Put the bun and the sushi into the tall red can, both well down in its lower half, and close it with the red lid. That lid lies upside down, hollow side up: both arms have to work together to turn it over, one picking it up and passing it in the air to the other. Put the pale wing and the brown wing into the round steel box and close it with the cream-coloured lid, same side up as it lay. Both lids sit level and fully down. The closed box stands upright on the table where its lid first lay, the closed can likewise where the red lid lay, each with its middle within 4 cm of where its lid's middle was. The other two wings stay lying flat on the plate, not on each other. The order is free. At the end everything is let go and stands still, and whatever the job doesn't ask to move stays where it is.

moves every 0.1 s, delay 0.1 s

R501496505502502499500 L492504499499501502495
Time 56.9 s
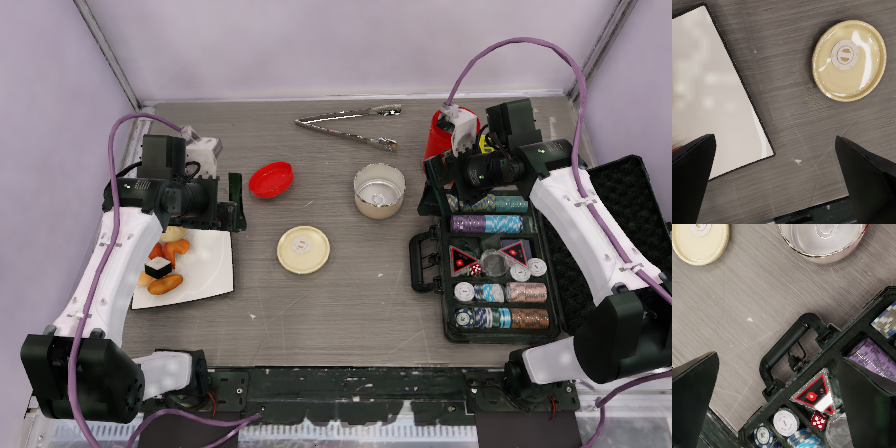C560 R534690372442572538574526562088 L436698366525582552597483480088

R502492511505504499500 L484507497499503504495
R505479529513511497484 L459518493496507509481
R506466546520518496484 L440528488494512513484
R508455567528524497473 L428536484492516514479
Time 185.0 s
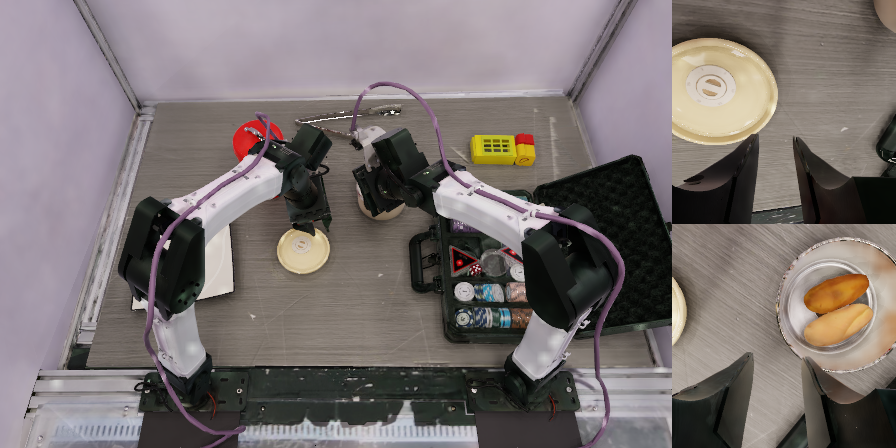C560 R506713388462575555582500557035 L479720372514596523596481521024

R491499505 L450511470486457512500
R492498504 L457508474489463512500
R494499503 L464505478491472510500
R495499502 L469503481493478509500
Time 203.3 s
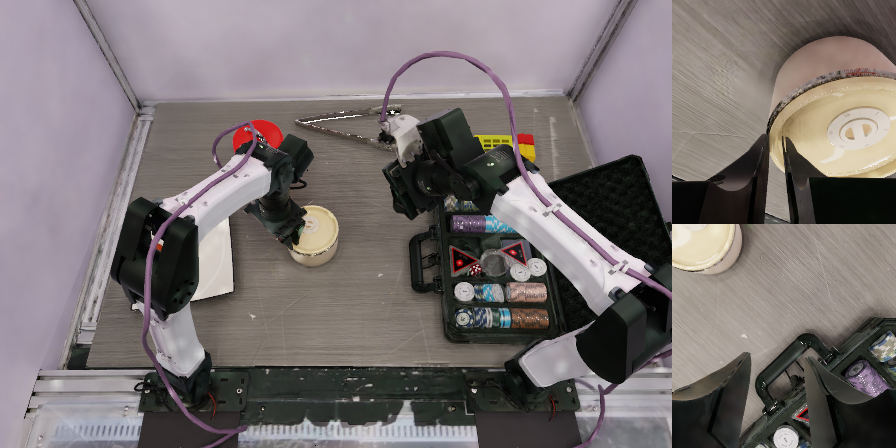C560 R519688370456576547573500568039 L465722366490599509570501571009

L497504496500501496492
L497504496500501497492
L497503496
L496503495
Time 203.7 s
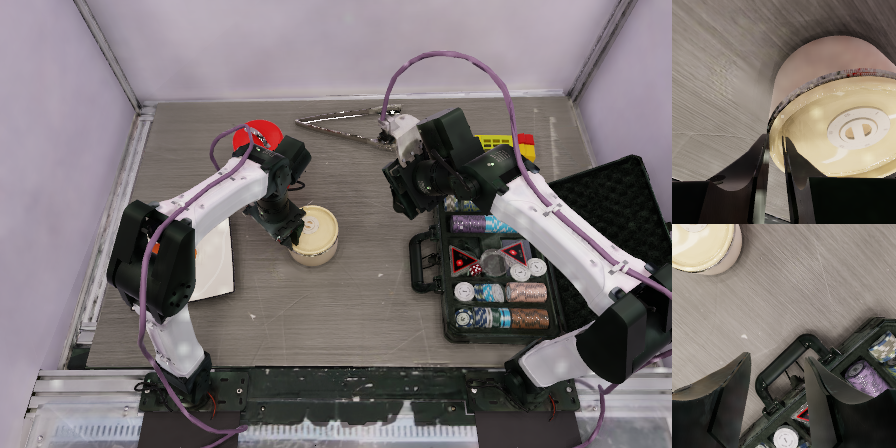C560 R519688371456576548573500568039 L465722366491599510570499572009

L496503494
L496504494
L496504494
L496503494
L496504494
L496503495
L496504494
L496504494
L496504494
L496504494
L496504494
L496503495
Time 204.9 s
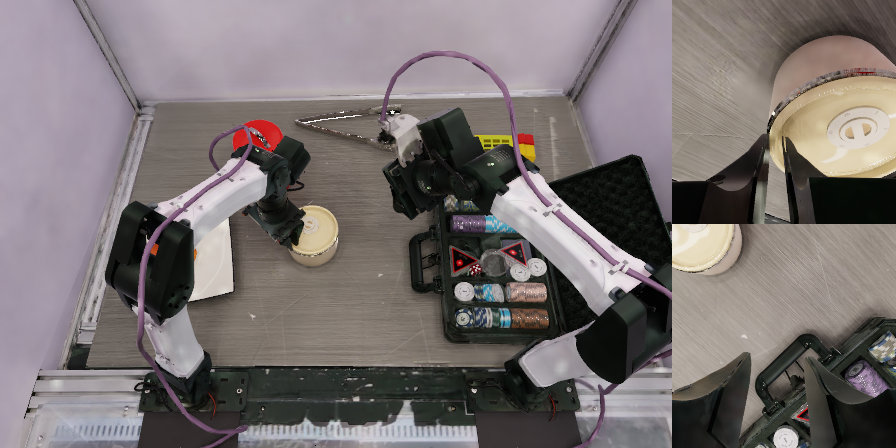C560 R519688371456576548573500568039 L465722366492599511570497571009

L497503497
L498503497
L498503497
L498503497
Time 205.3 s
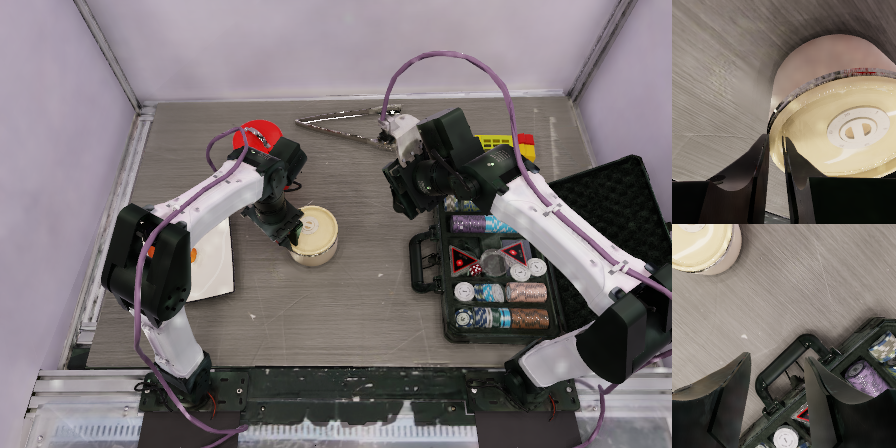C560 R519688371456576548573500568039 L465722366494599512570496571009

L498502497498500501514
L498501497498500501513
L498501497498500501512
L498500499
hold
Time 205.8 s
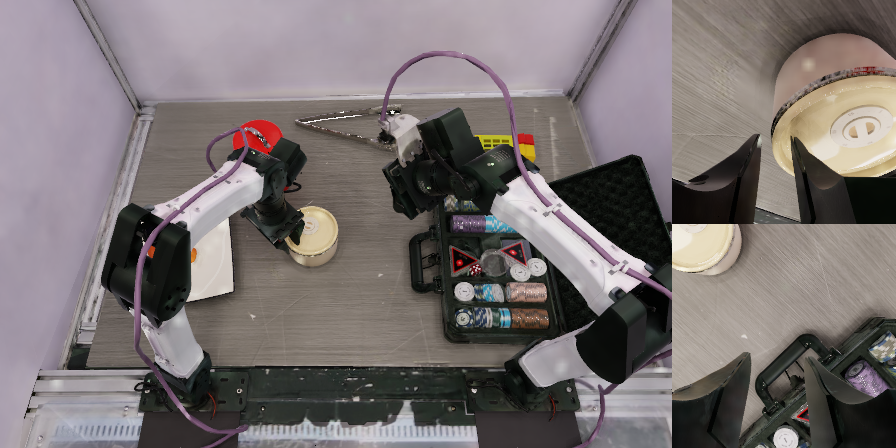C560 R519688371456576548573500568039 L464723365494599511570497571021

hold
L499496499
L499493499
L499481499
L499470500
L499457501500500500505
L499450502502500499505
L496451498502500499512
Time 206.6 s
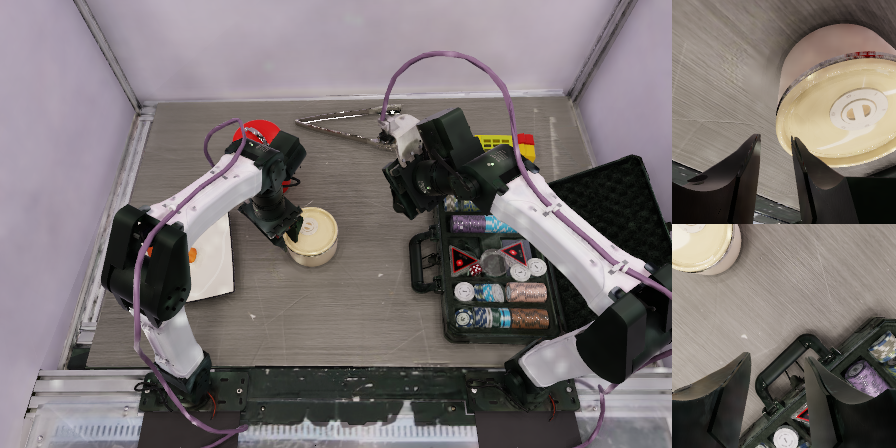C560 R519688371456576548573500568039 L464718364493599508571499571022

L493453493501500499509
L493459493502500499507
L494464494
L497473496
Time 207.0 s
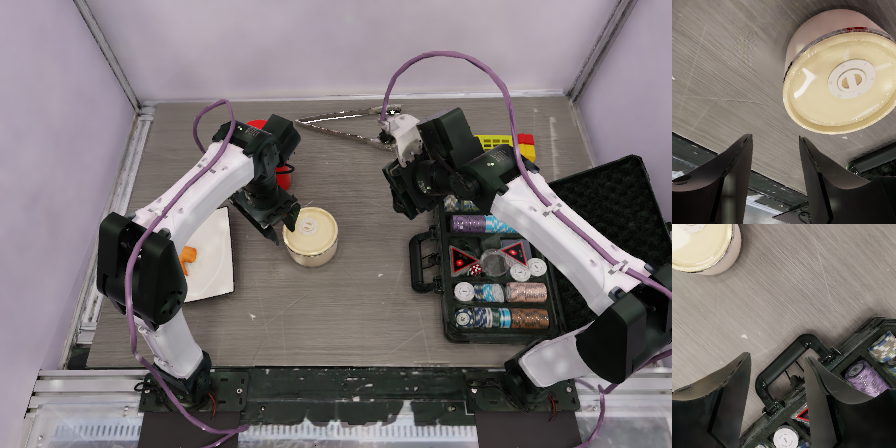C560 R519688371456576548573500568039 L462707363492599508571500571034

L499478498
L500483501503499498500
L501484503503499498500
L502485505504499498500
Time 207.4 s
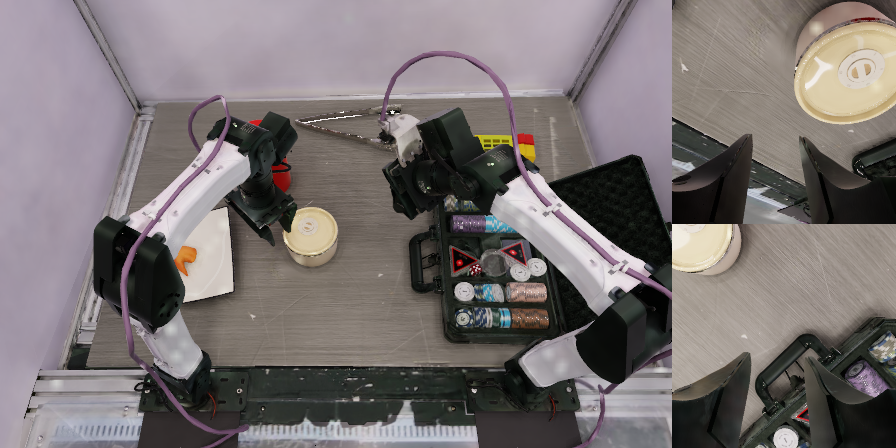C560 R519688371456576548573500568039 L461704361491599506571502571034

L503485506505500497500
L503486506505500497500
L503486506504500497500
L503486506504499497500
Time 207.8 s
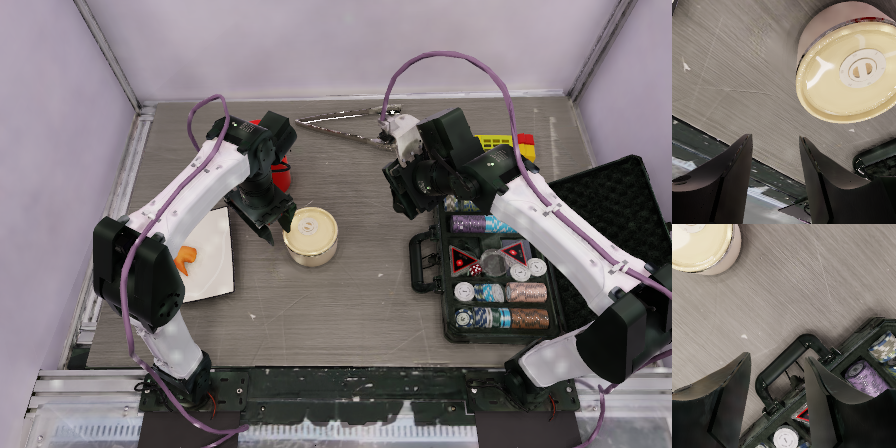C560 R519688371456576548573500568039 L461704361491599506571502571034

L503486506505499497500
L504487505505499498500
L504487505505500498500
L504487505505499498500
L503487506505499498500
L503487506505499498500
L503487505505499498500
L504487505505499498500
L504487505505500498500
L504487505505499498500
L503487506505499498500
L503487506504499498500
L503487505504499498500
L504487505505499498500
L504488506505499497500
L504488506505499497500
L504488506505499497500
L504488506505499497500
L497491505506501498500
L490495505508502498500
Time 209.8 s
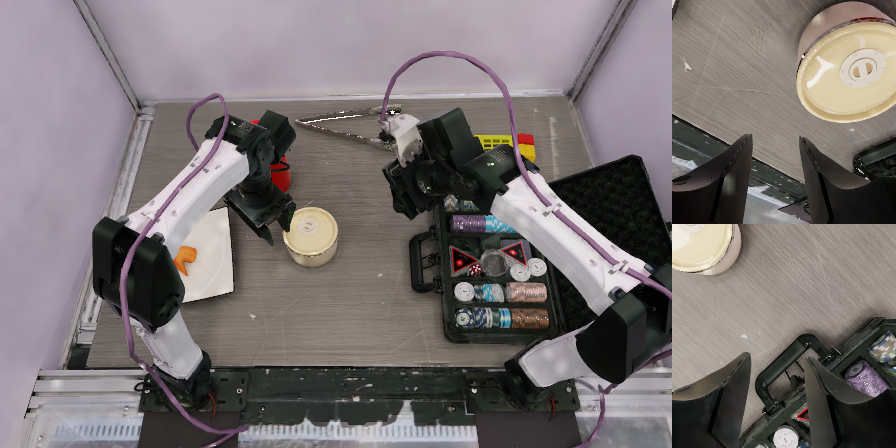C560 R519688371456576548573500568039 L461703361491599506571502571034

L468507502511505501484
L447522499513508504484
L429533498515511509478
L422536503519513513489
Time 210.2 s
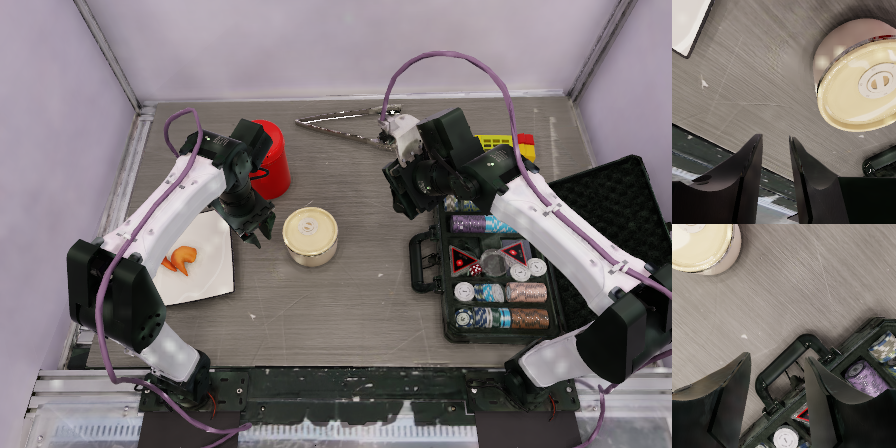C560 R519688371456576548573500568039 L453704359493599512572497570019

L425534509520515515490
L428533512520516518500
L439526516517514518500
L448522516514513517500
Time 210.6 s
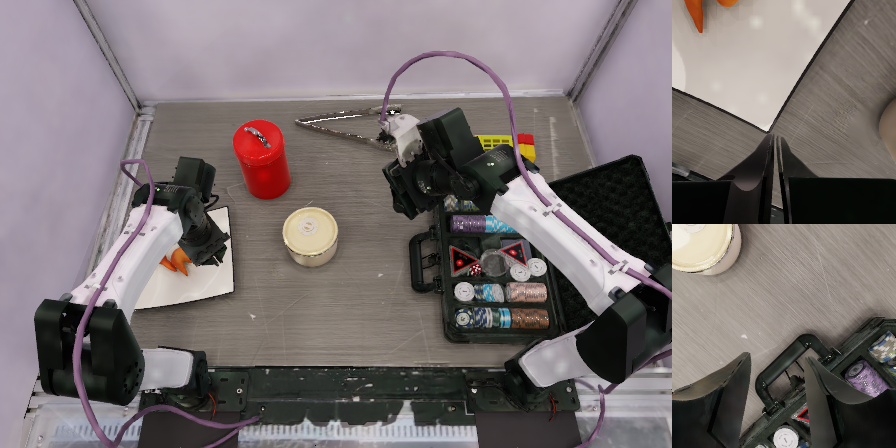C560 R519688371456576548573500568039 L427717354484595527578495563002

L461514517511510514500
L470510516509508512500
L480505514507506509500
L486503511505504508500
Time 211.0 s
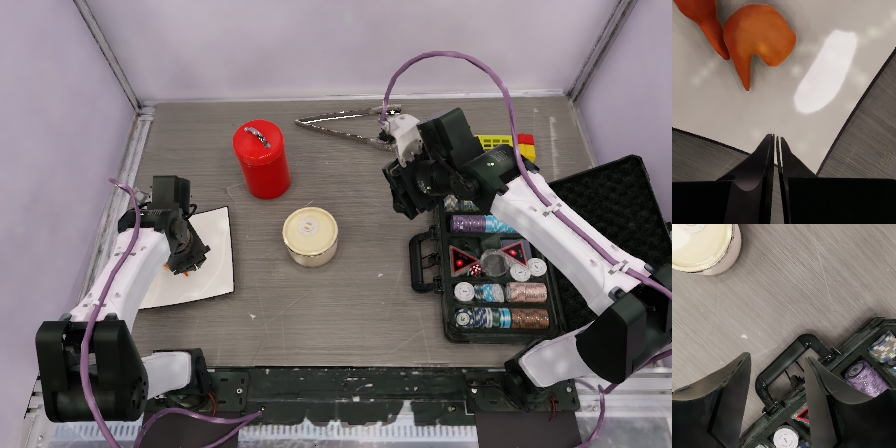C560 R519688371456576548573500568039 L416722355477591536583499556002

L490502509504502506500
L493502507503501505500
L494502506502500503500
L495502505502500503500
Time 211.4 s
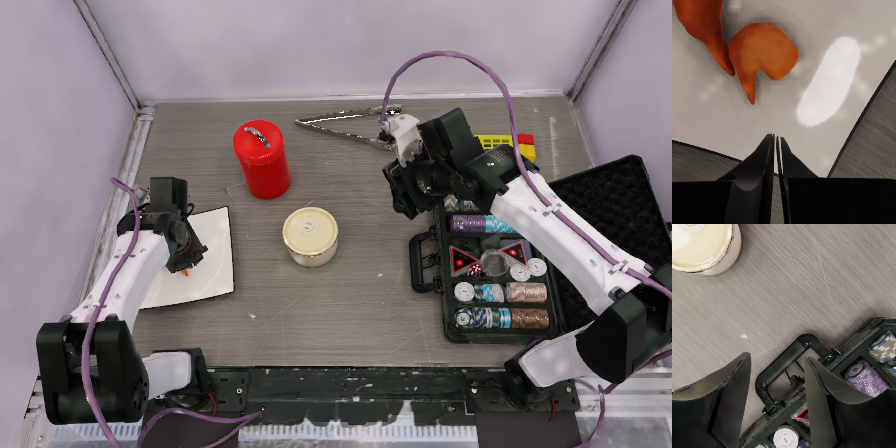C560 R519688371456576548573500568039 L414722357476589538585500553002

L495502505502500503500
L495502505502500503500
L495502505502500503500
L496502505502499503500
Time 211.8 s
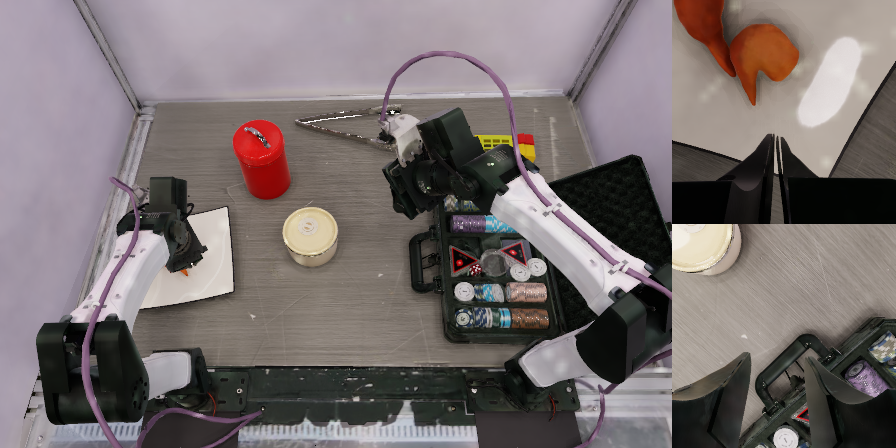C560 R519688371456576548573500568039 L414722357475589538585500553002

L496502505502499502500
L496502505502499502500
L496502505502499502500
L496502505502499502500
L496502505502499502500
L496503504
L497503502
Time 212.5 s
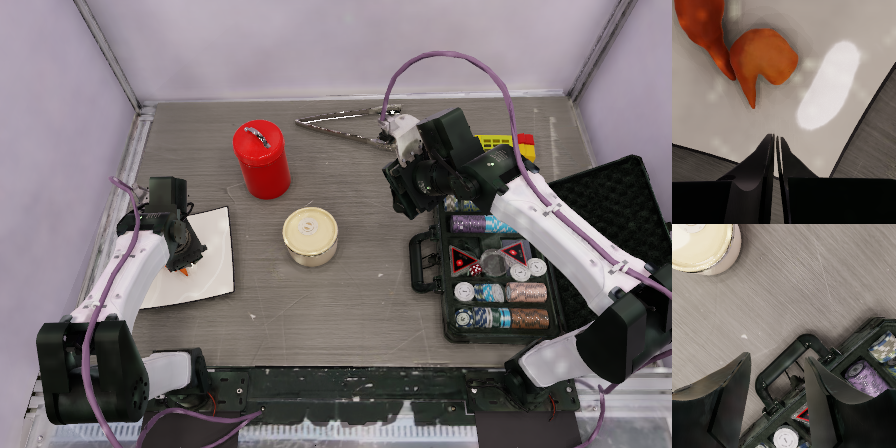C560 R519688371456576548573500568039 L414722358475588540585500553002

L498502501
L499502501
hold
L499502500
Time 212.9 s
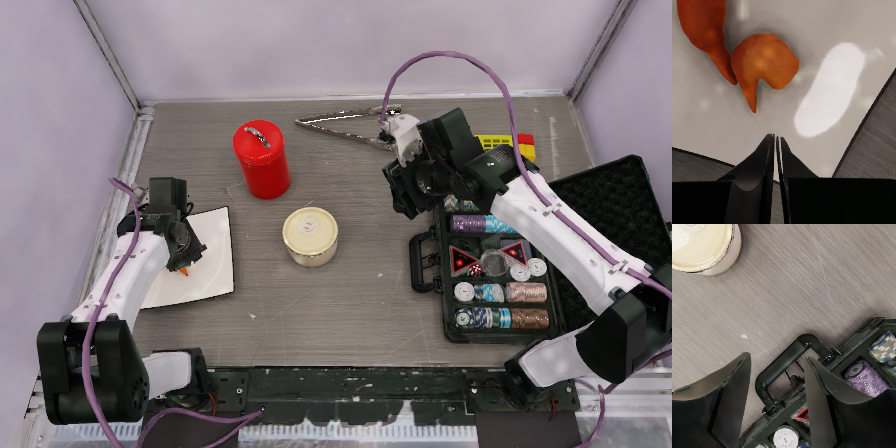C560 R519688371456576548573500568039 L413722358474588540584500554002

L499502500
L499502499
L499502499
L499502499
L499502499
L499502499
L499506499
L499509499
L498517499
L497523499
L497526501
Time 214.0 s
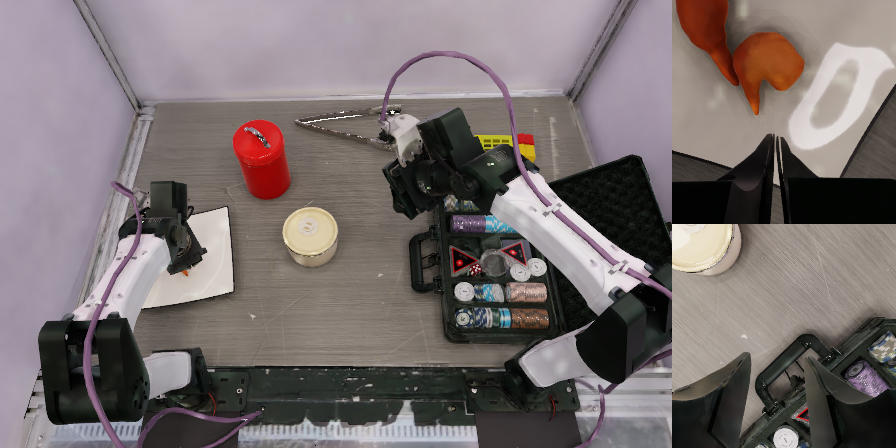C560 R519688371456576548573500568039 L413725357473588540584501554002

L498524503
L498516508
L497510511503501500500
L495505513503501500500
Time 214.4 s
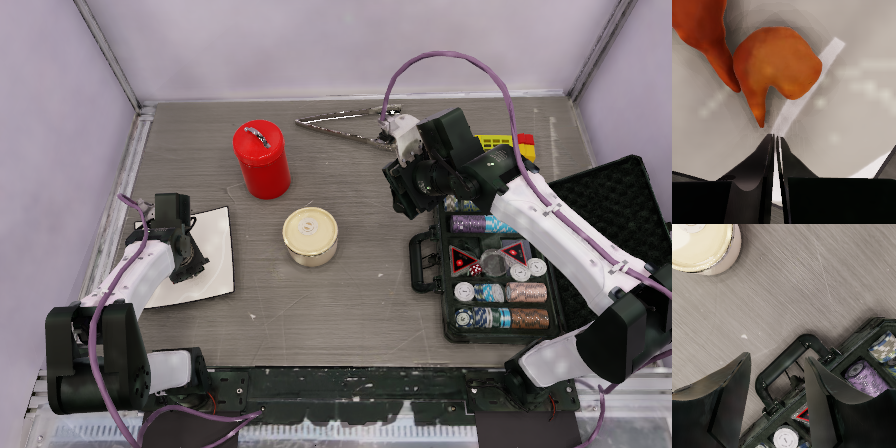C560 R519688371456576548573500568039 L411733356473588538584503554002

L494503514
L494502514
L495500515
L496497517502502498500
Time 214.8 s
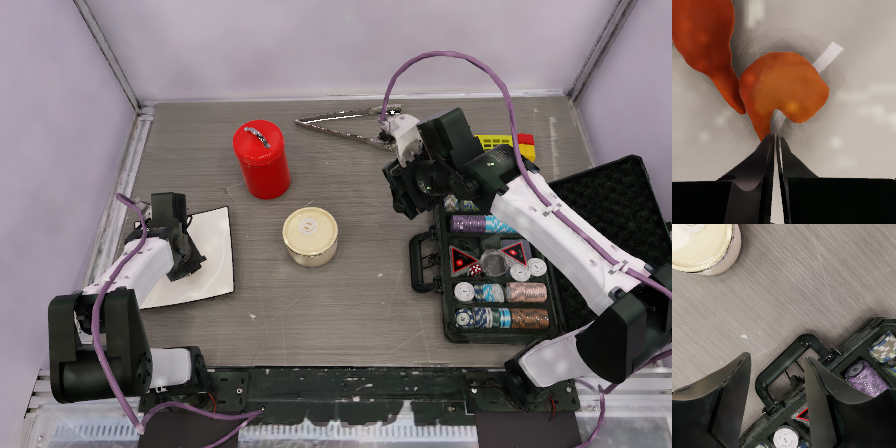C560 R519688371456576548573500568039 L409735358471588538584503555002

L497494520503502498500
L498493522503502498500
L499493522503502498500
L499493521503502498500
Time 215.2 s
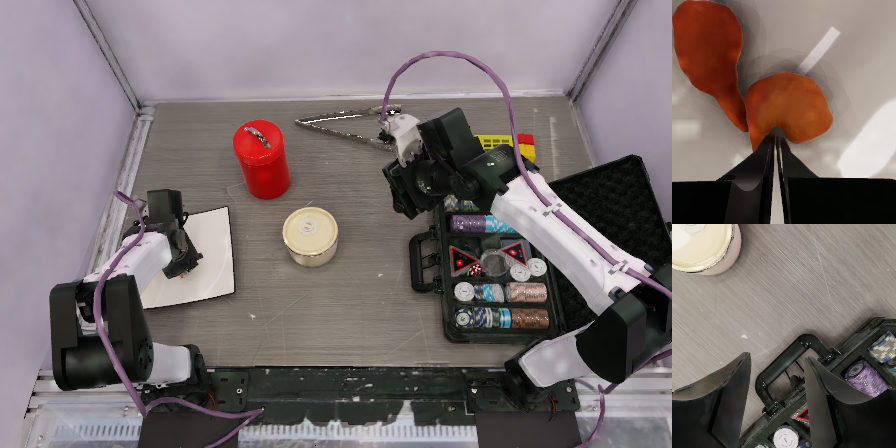C560 R519688371456576548573500568039 L406736360471588537583505555002

L499493519504502498500
L501492517504502497500
L502492516504502497500
L503492515503502497500
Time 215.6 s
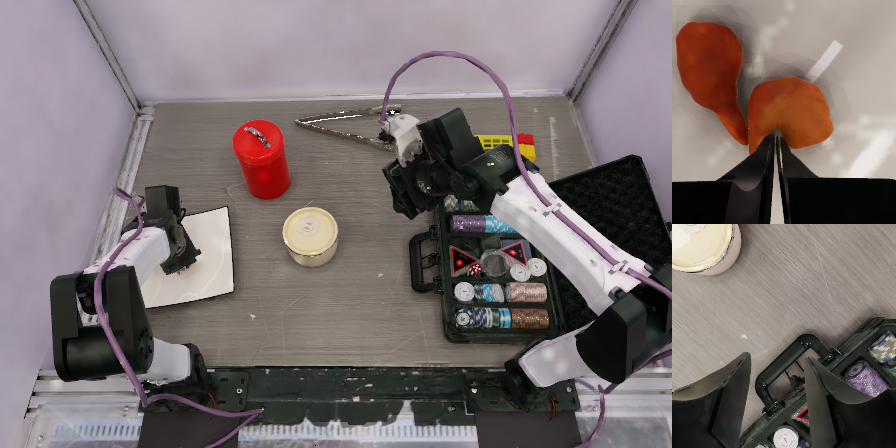C560 R519688371456576548573500568039 L405736362471588537584505555002

L503492515503502498500
L503492514503502498500
L503492513503502498500
L503492513503502498500
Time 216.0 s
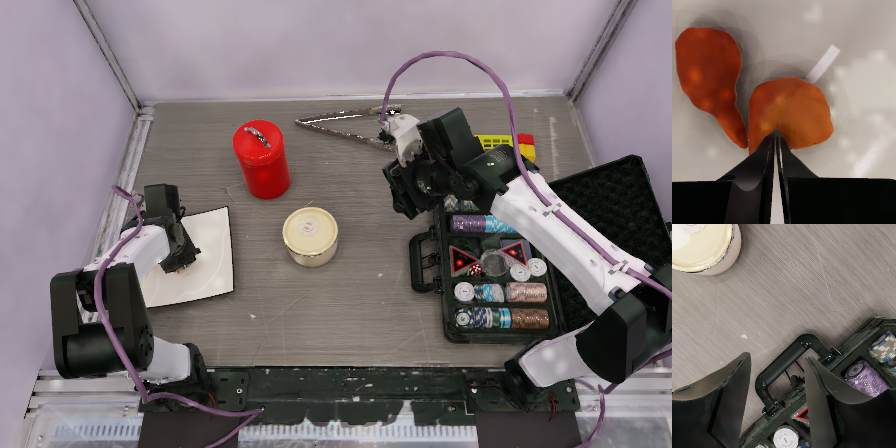C560 R519688371456576548573500568039 L405736363471588537584504554002

L503492513503501498500
L504493512504501498500
L504493512504501498500
L504493512503501498500
L504493511503501498500
L504493511503501498500
L504493511503501498500
L504493511503501498500
L504493511503501498500
L504494510503501498500
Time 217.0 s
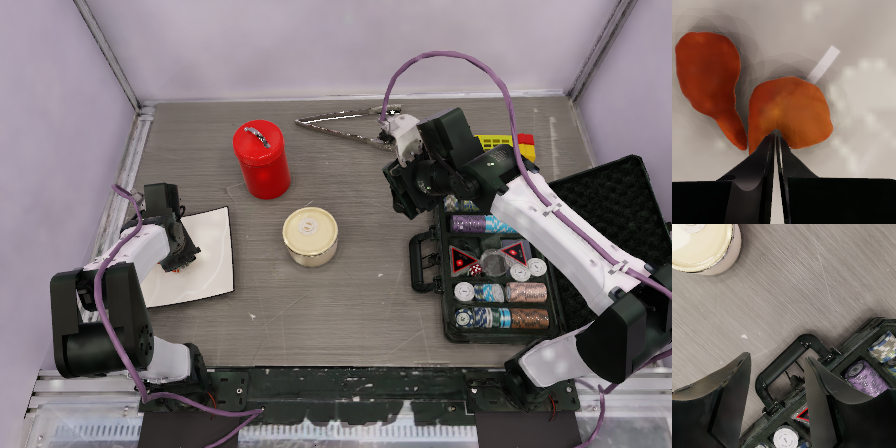C560 R519688371456576548573500568039 L405736364471588538584504554002

L503496507502501498500
L502498503
L502499502
L502499502
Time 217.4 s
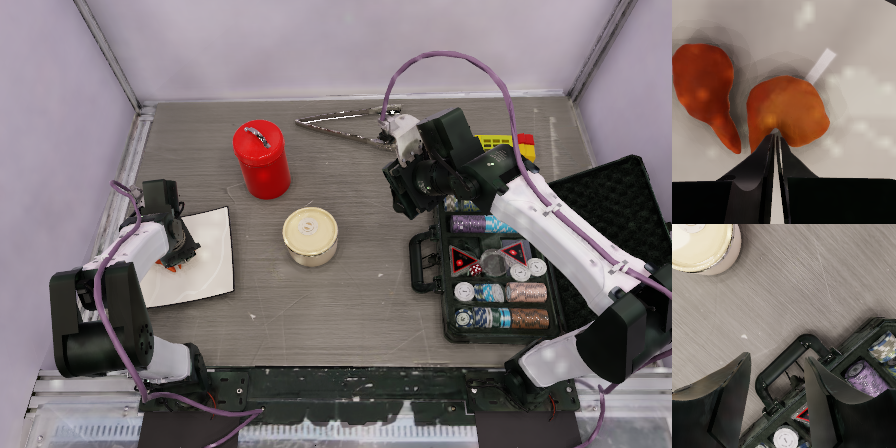C560 R519688371456576548573500568039 L405734365472588540584502554002

L502500501
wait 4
L500500502
L499500503
L496499505
L493499507
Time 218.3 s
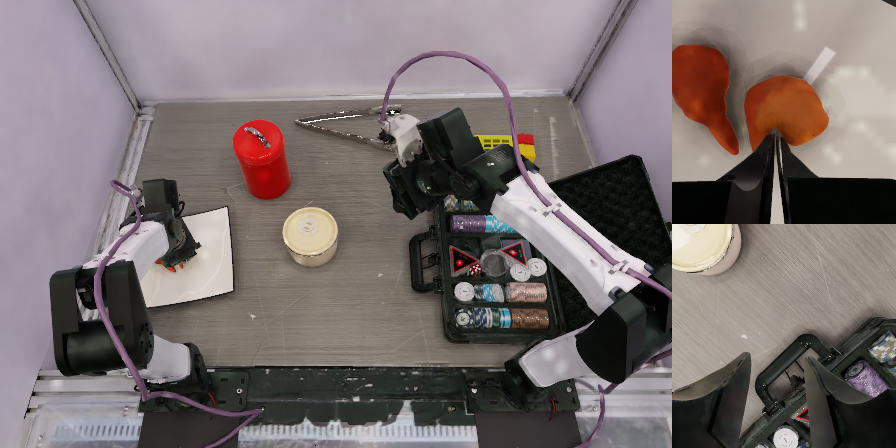C560 R519688371456576548573500568039 L406735366473588539584502553002

L491498507
L491499507
L493498506
L495498505
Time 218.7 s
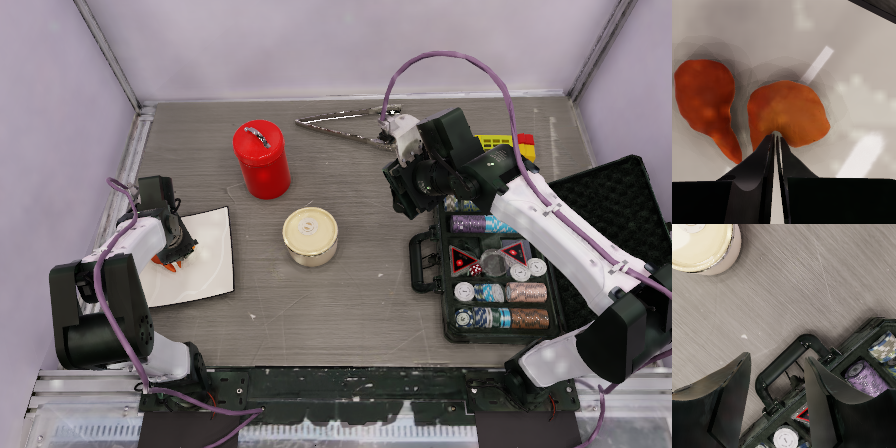C560 R519688371456576548573500568039 L404735367474588539584501554002

L496498504
L496498503
L496499503
L497499502
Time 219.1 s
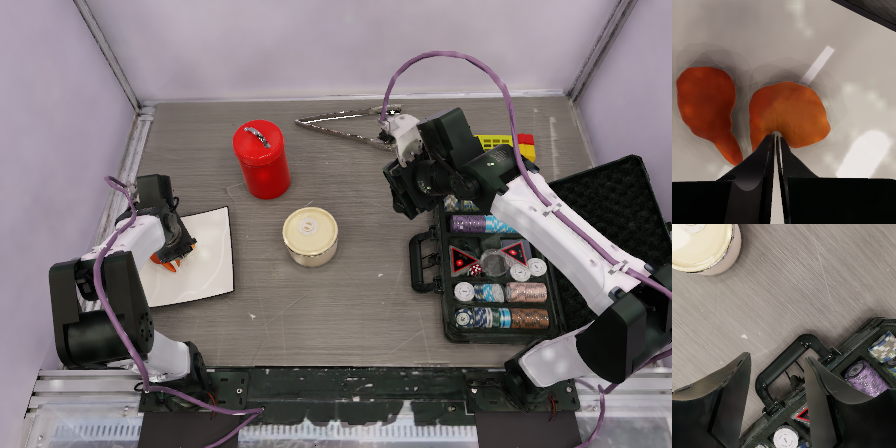C560 R519688371456576548573500568039 L403735368474588539584501554002

L497499502
L498498502
L498498502
L498498502
L498498502
L497498502
L498499502
L498499501
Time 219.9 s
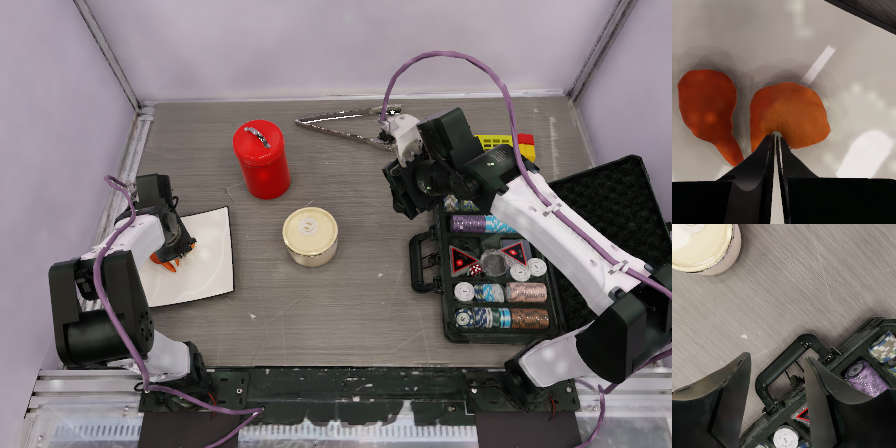C560 R519688371456576548573500568039 L403735368474588539584501554002

hold
L500499499
L501498498
L504492495
L506486492
L506472491500500500512
L506460491500499500512
L504452495500499500540
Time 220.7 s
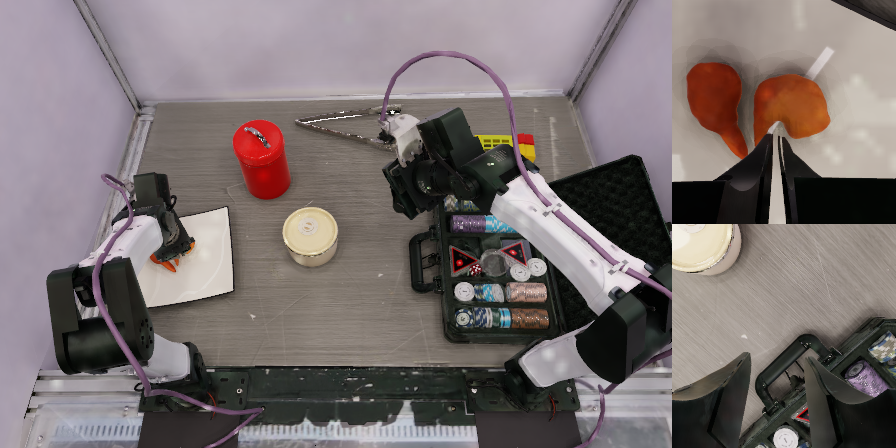C560 R519688371456576548573500568039 L403730368474588540584501553008

L503451494499499500535
L502460491496499500539
L502468489495499499517
L501479487494499499510
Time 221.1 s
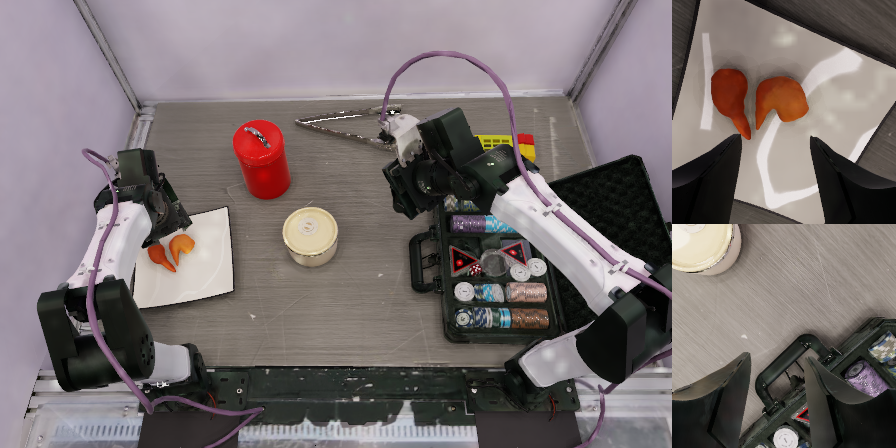C560 R519688371456576548573500568039 L403716371473586544585499553050

L501486487495500499500
L502493488495500499500
L503496490496500499500
L502497492497500500500
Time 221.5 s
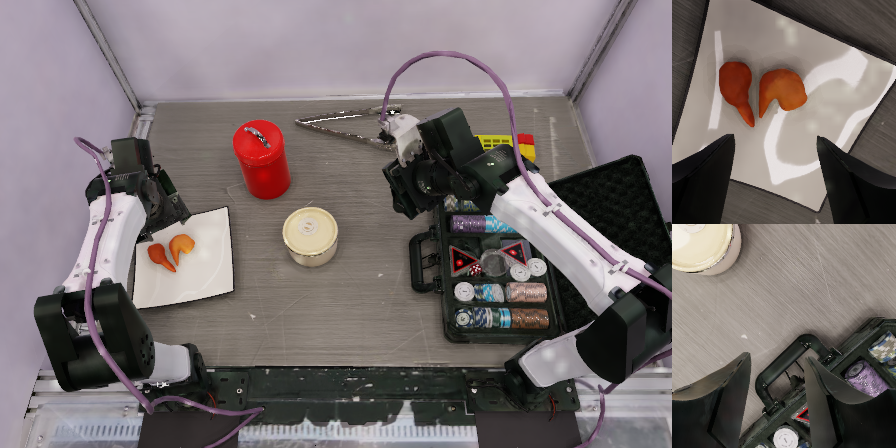C560 R519688371456576548573500568039 L403710370473587542585500553060

L502498493
L502499493
L501499494
L501499494
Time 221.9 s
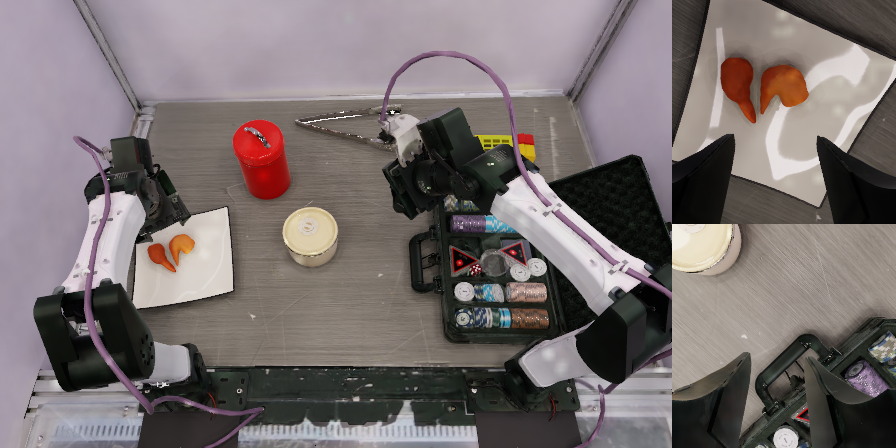C560 R519688371456576548573500568039 L403710369474587541585501553060

L501499495
L501499495
L501499495
L500499495
L500499495
L500499495
L501499495
L501499495
L501499495
L500498496
L500498496
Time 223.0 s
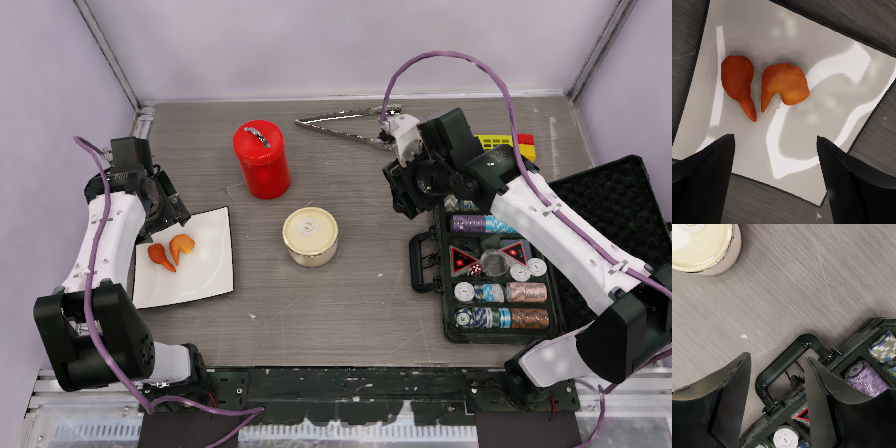C560 R519688371456576548573500568039 L403710369474588540585501553060

L500498496
L500498496
L500498497
L500498497
L500498497
L500498497
L500498497
L500498497
L500498498
L499498498
L499498499
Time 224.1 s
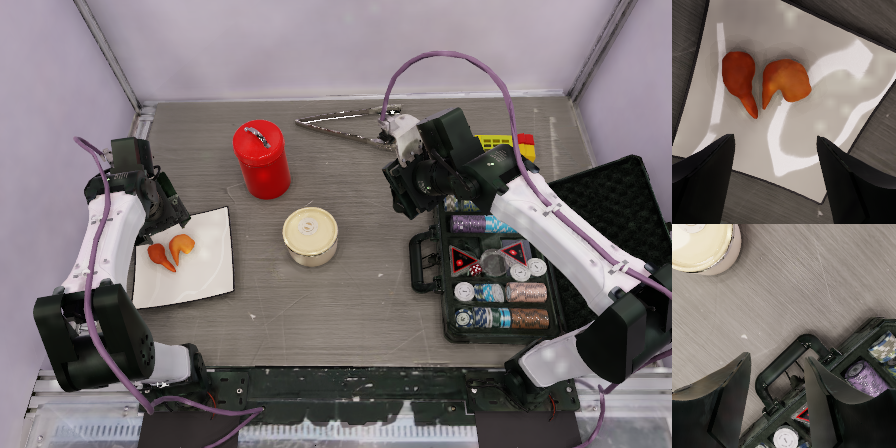C560 R519688371456576548573500568039 L403710368474588539585501553060

L499498499
hold
hold
hold
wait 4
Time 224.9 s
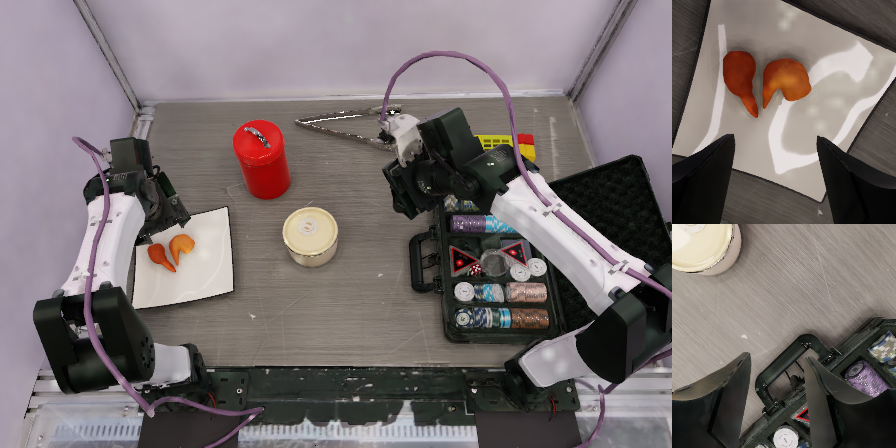C560 R519688371456576548573500568039 L403709368474588540584501553060

hold
hold
hold
hold
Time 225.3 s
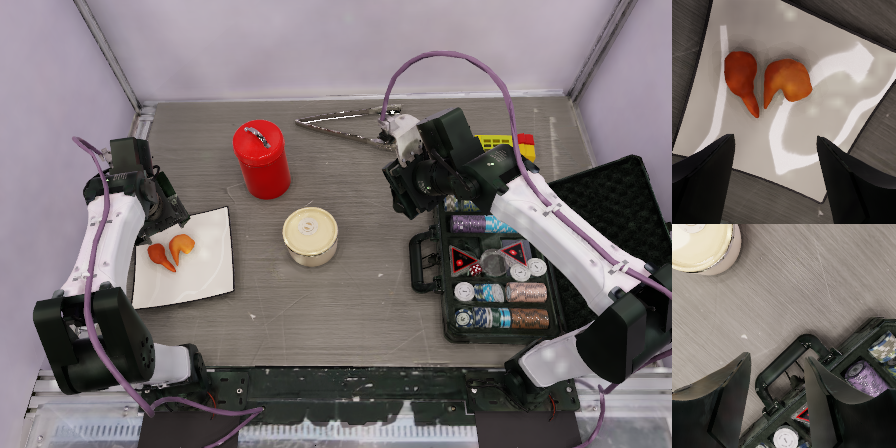C560 R519688371456576548573500568039 L403709368473588540584501554060

hold
hold
hold
hold
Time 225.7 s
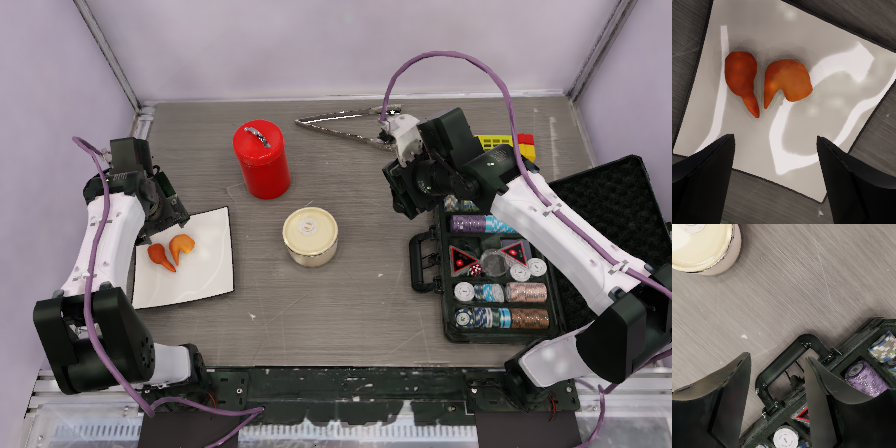C560 R519688371456576548573500568039 L403709368473588540584501554060

done
